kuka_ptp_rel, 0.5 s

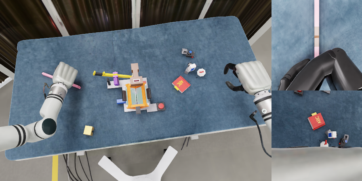R joints 17 -55 4 -111 -74 76 -23, 370 -361 177, 32 46 -83, 91 9 40, 26, tips -18 97 109, -35 119 134, -30 86 77, -42 86 60, -61 81 54. L joints -54 -87 -6 -78 33 50 75, 509 272 44, 13 22 -97, 87 -49 0, 23, tips 9 94 111, 33 114 140, 31 83 84, 45 84 67, 61 81 58. Camera 147 10 760, 35 -5 -93, -14 -99 0

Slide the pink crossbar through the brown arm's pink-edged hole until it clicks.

R: GRIP(32.1)
L: PTP_REL {A1 1.52, A2 -3.67, A3 0.69, A4 6.19, A5 3.78, A6 -1.55, A7 -3.25}
L: GRIP(20.9)
